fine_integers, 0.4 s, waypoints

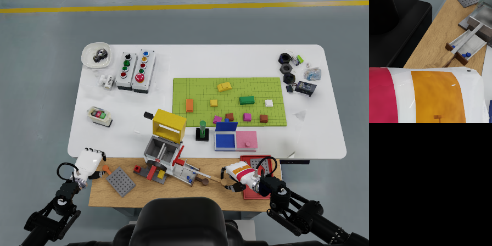R 273 -156 92, -30 70 -65, 91 41 2, 25, tips -71 112 181, -80 167 200, -69 120 145, -87 120 134, -108 124 127. L 343 322 47, 8 -41 -91, 100 -1 9, 40, tips -1 137 172, 4 199 183, 17 144 132, 32 153 122, 53 161 116. Camera 19 -29 1207, 41 2 -91, 2 -100 -2
27257,-15634,9163,-12748,-19873,-6092,2475,-7076,11181,18111,-7992,16655,20022,-6918,11995,14464,-8722,11955,13433,-10804,12431,12660,34325,32151,4715,19861,19213,-3256,3974,-90,13677,17197,378,19947,18332,1661,14369,13176,3232,15269,12241,5312,16125,11613

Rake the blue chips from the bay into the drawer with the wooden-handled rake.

26779,-16741,9703,-12750,-19859,-6116,1136,-7078,11163,18114,-7992,16654,20022,-6918,11995,14464,-8722,11955,13433,-10804,12431,12659,34318,32141,4711,19870,19210,-3240,4492,-89,13716,17185,381,19932,18333,1660,14369,13176,3226,15267,12227,5312,16125,11613
